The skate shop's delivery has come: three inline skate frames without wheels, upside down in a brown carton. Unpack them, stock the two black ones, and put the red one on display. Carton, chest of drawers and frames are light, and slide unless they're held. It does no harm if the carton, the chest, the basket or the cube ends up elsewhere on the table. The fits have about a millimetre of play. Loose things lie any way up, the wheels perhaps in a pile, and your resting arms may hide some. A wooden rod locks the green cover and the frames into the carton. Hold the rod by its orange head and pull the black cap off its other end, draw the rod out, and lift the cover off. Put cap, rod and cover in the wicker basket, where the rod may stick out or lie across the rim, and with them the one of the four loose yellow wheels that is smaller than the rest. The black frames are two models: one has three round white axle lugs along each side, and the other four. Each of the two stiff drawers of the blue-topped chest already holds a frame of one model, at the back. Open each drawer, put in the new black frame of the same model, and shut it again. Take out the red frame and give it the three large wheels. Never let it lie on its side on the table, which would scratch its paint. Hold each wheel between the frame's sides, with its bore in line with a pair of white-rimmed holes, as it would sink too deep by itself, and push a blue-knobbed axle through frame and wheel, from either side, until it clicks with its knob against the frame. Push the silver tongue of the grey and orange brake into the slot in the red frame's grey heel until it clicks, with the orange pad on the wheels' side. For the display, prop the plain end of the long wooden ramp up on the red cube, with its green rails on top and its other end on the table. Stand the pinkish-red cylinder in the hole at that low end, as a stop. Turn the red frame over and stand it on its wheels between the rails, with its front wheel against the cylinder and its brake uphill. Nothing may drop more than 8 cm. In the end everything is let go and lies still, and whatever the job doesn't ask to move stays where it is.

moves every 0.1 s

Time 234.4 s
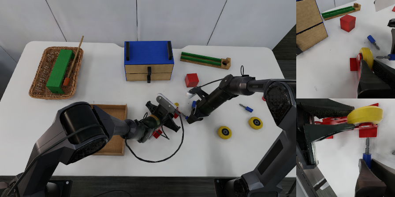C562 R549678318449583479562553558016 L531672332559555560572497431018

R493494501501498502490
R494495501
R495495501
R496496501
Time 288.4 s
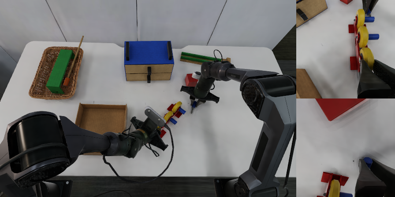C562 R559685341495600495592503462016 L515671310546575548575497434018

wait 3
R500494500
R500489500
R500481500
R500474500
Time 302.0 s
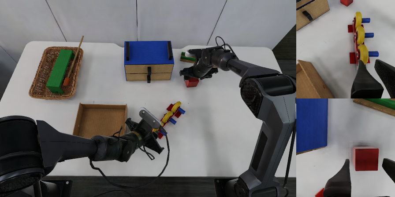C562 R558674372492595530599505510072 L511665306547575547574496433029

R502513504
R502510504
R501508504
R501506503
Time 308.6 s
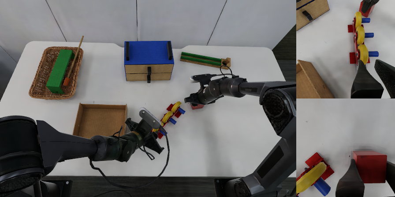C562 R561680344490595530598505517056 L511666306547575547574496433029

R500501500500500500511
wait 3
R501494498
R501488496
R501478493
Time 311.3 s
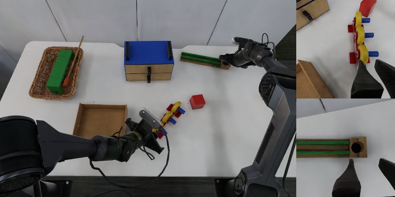C562 R608672394507586551598505479057 L511666306547575547574496433029

R501494502
R501495502
R501497501
R500498501
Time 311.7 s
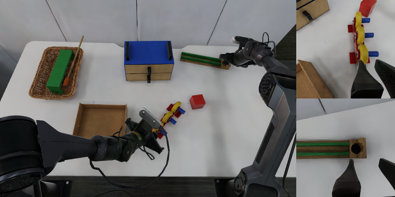C562 R608671395507586551598505478057 L511666306547575547574496433029

hold
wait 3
R501502501500500501481
R502505503500500501481
R504511505500500501491
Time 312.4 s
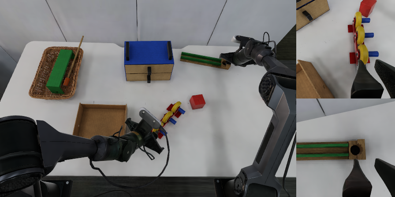C562 R609671396507585552597506478039 L511666306547575547574496433029

R504516506
R502516505
R501514505
R500511505
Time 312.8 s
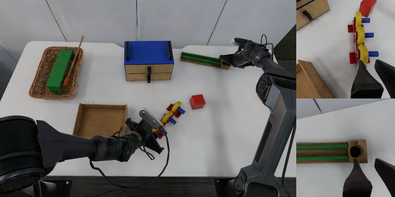C562 R610676397507586551597506477038 L511666306547575547574496433029

R500509505
R501509505
R500507504
R500506504
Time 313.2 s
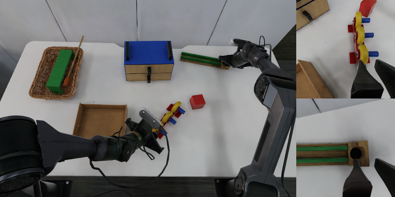C562 R610678398507586551597506478038 L511666306547575547574496433029

R500507504
R500505503
R499504502
R500503501
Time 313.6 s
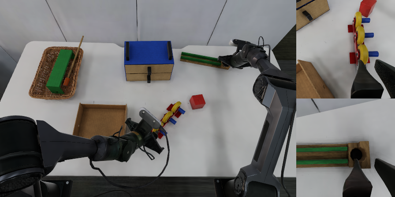C562 R610680399507586551597506478038 L511666306547575547574496433029

R499502501
R499502501501499500462
R499502501501499500462
R499502501501499500478
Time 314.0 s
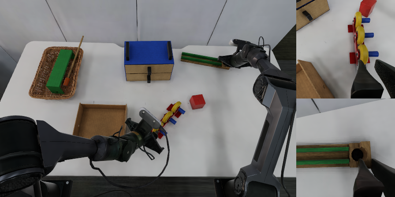C562 R610679399506585551597506478019 L511666306547575547574496433029

R499502500500500500482
R499502500500500500482
R499501500500500500482
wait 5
R500496499
R500491499
R500484499
R500476499
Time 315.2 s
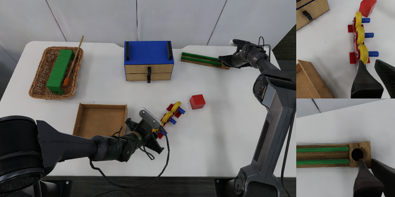C562 R610679399506586551597506478019 L511666306547575547574496433029

R500475499
R501475501
R501477504
R501479505
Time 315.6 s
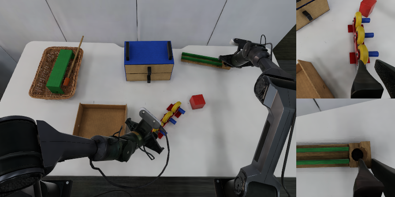C562 R610678398506587549597506478019 L511666306547575547574496433029

R501481505
R501482505
R501482505
R502482505
R502484505
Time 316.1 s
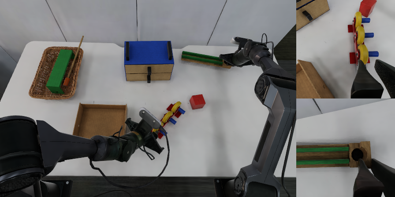C562 R610675398506586550597506478019 L511666306547575547574496433029

R501489504
R500495502
hold
hold
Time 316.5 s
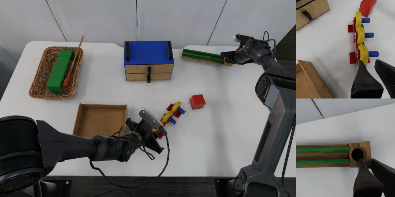C562 R610673399506586551597506478019 L511666306547575547574496433029

hold
hold
R503501489500498501490
R505501478500495503490
R510502457500490505490
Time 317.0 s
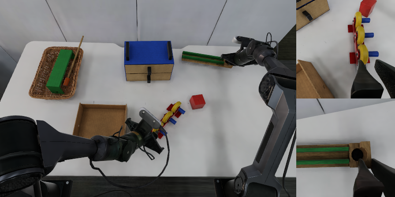C562 R610673394502586551598508483019 L511666306547575547574496433029

R515501442501486507490
R518501431501484508490
R518500427501483508490
R516500427501483509490
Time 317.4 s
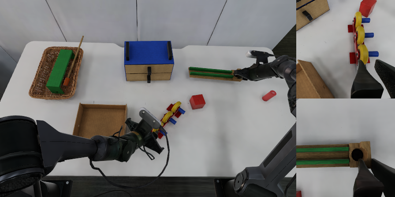C562 R617671372486585550599516500019 L511666306547575547574496433029

R514501426501482509490
R508502439500485509490
R502503452499487508490
R496503473499493506490
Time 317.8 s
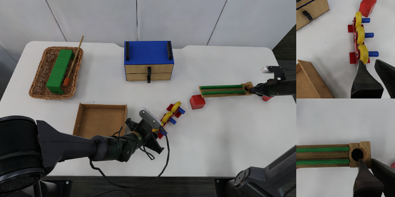C562 R624670354473584548596522515019 L511666306547575547574496433029

R492503486499496505490
R490503493499498505490
R490504495499499505490
R490504495498500505490
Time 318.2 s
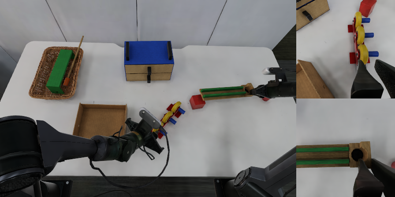C562 R623670353471583548596523518019 L511666306547575547574496433029

R491504495498500504490
R493504495498500503490
R495503497
R497501499
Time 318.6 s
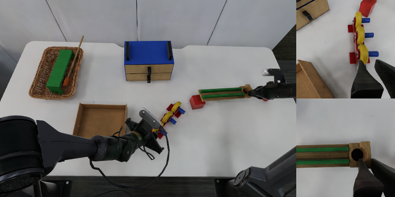C562 R622671351469583546595526518019 L511666306547575547574496433029

hold
hold
hold
R500505500
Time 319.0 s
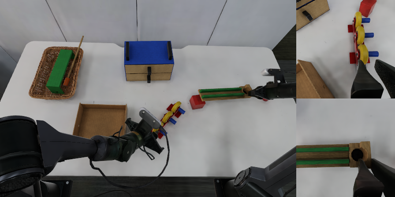C562 R621671351469583546595526517019 L511666306547575547574496433029

R500509500
R501513500
R501516500
R502517500
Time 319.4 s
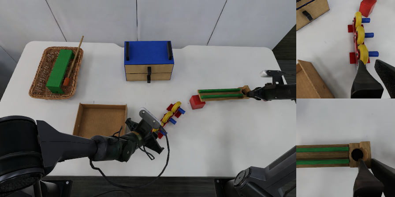C562 R621673351468583546595527517019 L511666306547575547574496433029

R502515500
R503513501
R503512500
R502513500
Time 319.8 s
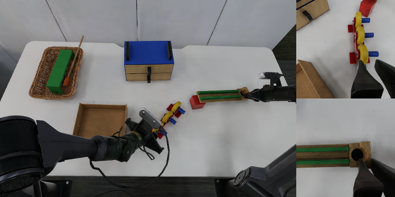C562 R621676351468583547595527517019 L511666306547575547574496433029

R502512500
R502510500
R502507500
R502505500
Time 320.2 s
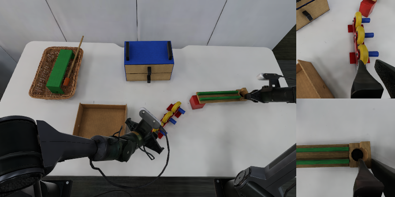C562 R621678351468583547595527517019 L511666306547575547574496433029

R502505500
R502505500
R502505500
R502504500
R501502500
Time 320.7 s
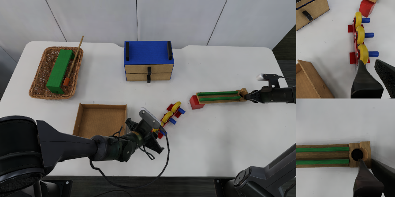C562 R621679351469583546595527517019 L511666306547575547574496433029

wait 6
R501501500500500500516
R501501500500500500516
R502494497500500500512 L503496503494501498528
R503487494 L505493505489501496528
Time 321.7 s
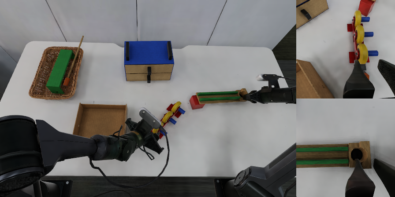C562 R621679351469583546595526517034 L511666306547576544574493433049

R504483492 L509488508485501496514
R504480490 L512485510485501497500
R504481488 L512485510485502499500
R503481488 L511486509485503500500
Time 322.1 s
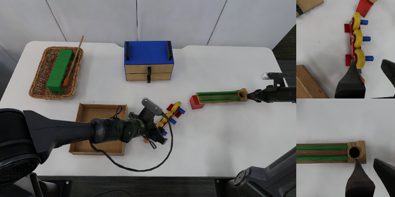C562 R623674350470583547595525517034 L514662309550581530573479435056

R506484491498500500517 L510492508487503504500
R509486494497501499517 L509499508490502509500
R512486496496502498508 L507506508491501513500
R515485498496503497500 L505509508492501515500
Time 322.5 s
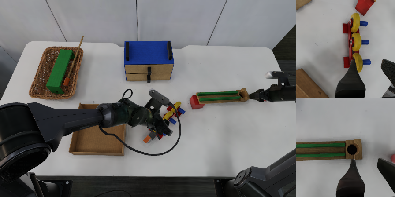C562 R626671348471585545596524516050 L518662312544588519573477436056

R537482502492507491500 L507518511492501522500
R558480505487511485500 L510527514491501529500
R559487505486511484500 L507527512493501528500
R549498501486510487500 L503523508495501524500
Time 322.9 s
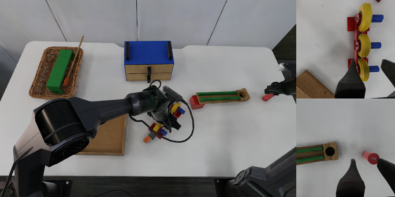C562 R644666351490592538599509504050 L521669317519598509576491436056

R526504498490506493500 L500513503497500514500
R509504497494503498500 L499505501499500507500
R501501498
R500498499
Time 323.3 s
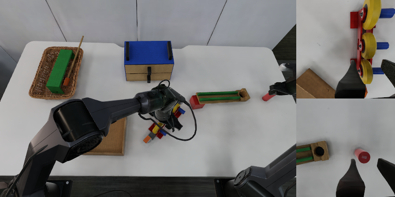C562 R648668351494595532600506500050 L520672318510599507577496436056

R500497499
R500497499
hold
hold
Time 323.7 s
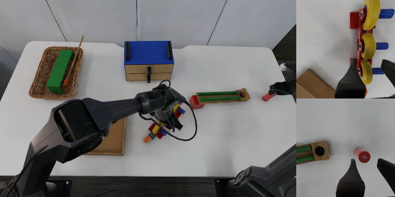C562 R648668350494595531600507500050 L521672318510599507577497436056

hold
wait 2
R501504502
R501509504
R502514505
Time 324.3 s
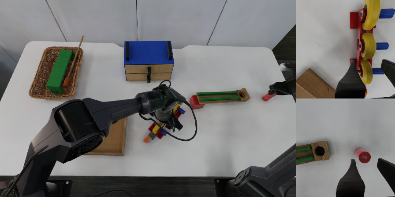C562 R648668351494595531600507500050 L521672318510599507577497436056

R502517505
R502517505
R503514505
R502512505
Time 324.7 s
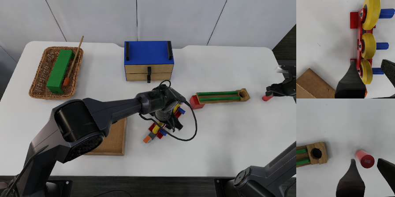C562 R648673352494595530600507500050 L521672318510599507577497436056

R502509504
R502509504
R502510504
R502509504
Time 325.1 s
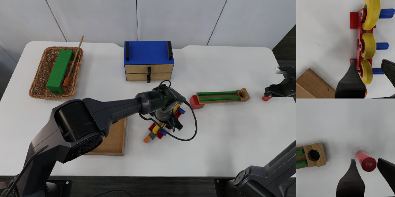C562 R648675352494595530600507500050 L521672318510599507577497436056

R502507504
R501504503
R501503503
R501502502
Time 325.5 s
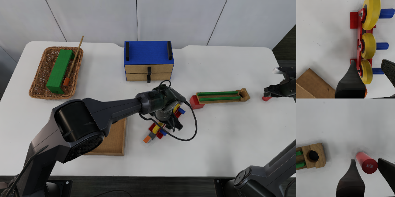C562 R648676352494595530600506500050 L521672318510599507577497436056

R501503502502501499460
R501502502502500499460
R499503500501500500465
R498503498500500501473
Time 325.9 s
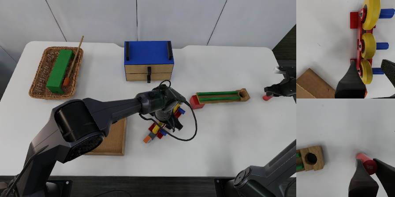C562 R649676354495594533600505500028 L521672318510599507577497436056

R498503498499500501473
R498502498499500501473
R499502498
R499502498
R499502498
R499502498
R498502498
R498502499
R499502499
R499502499
hold
R499495499
R500489499
R499481499
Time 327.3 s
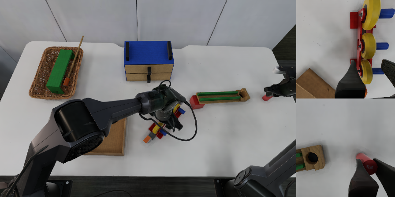C562 R648676353494595532600506500028 L521672318510599507577497436056

R500474499
R488471503500500501490
R478470508501500503490
R455470513500500508490
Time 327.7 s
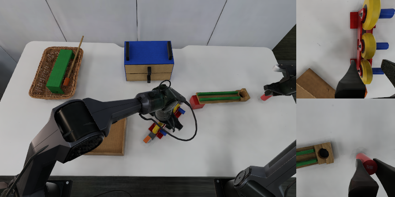C562 R642671352489595528599512499028 L521672318510599507577497436056

R435472514498500512490
R437475512499500512490
R449477510500500510490
R473482508501501505490
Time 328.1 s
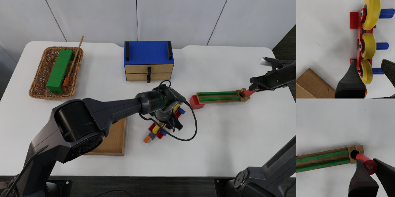C562 R621667354476594524597525500028 L521672318510599507577497436056

R492485505
R500487505503501499490
R503488505503501499490
R503488505503501498490
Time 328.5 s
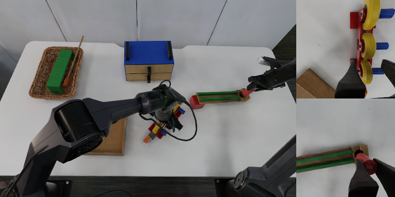C562 R620667354474594523596527499028 L521672318510599507577497436056

R503488505503500498490
R503489505503500499490
R503492504
R502495503
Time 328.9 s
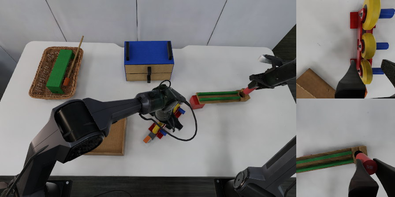C562 R620664355475594525597526499028 L521672318510599507577497436056

R501497501
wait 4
R500502499
R498503499
R496507498
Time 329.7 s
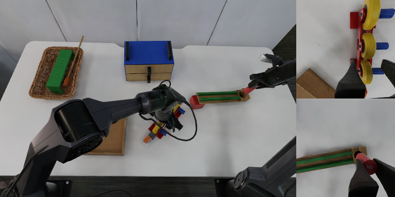C562 R620664355475593525597526499028 L521672318510599507577497436056

R494511497500500501490
R494514498
R495515499
R499514500
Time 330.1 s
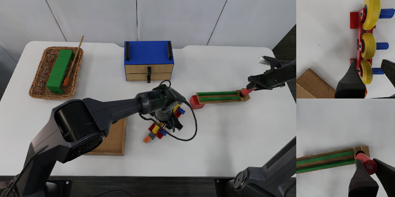C562 R619666355474593526596527499028 L521672318510599507577497436056

R501514500
R502513500
R502513500
R502513500
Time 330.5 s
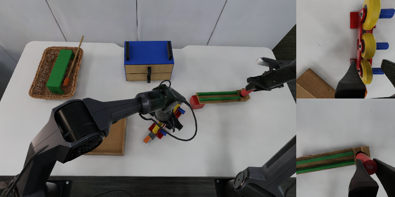C562 R619668355474593525596527500028 L521672318510599507577497436056

R501513500
R500514500
R499515499
R498516498
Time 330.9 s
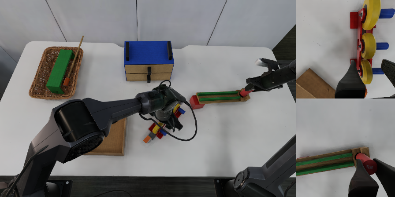C562 R619670355474593526596527499028 L521672318510599507577497436056

R497516498
R497515498
R497513498
R497511498
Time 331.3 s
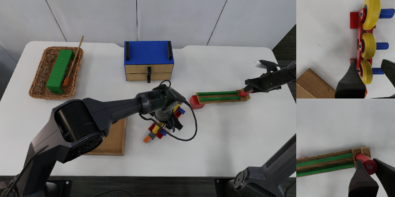C562 R619672355474593526596527499028 L521672318510599507577497436056

R497509499
R497509499
R497509498
R498507498
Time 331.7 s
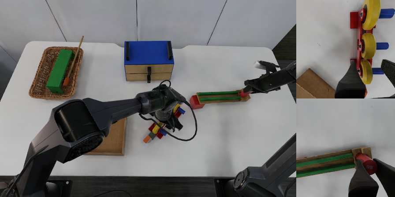C562 R619673355474593526596527499028 L521672318510599507577497436056

R499504499
R499502500
hold
hold
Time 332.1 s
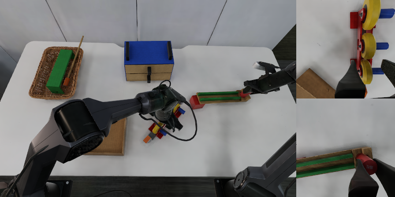C562 R619674355474593526596527499028 L521672318510599507577497436056

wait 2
R500500500500500500518
R500500500500500500518
R500500500500500500514
hold
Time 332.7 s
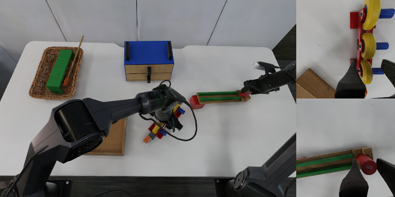C562 R619674355474593526596527499045 L521672318510599507577497436056

hold
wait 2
R501494498 L501506500
R502489497 L501511500
R503484496 L502516501
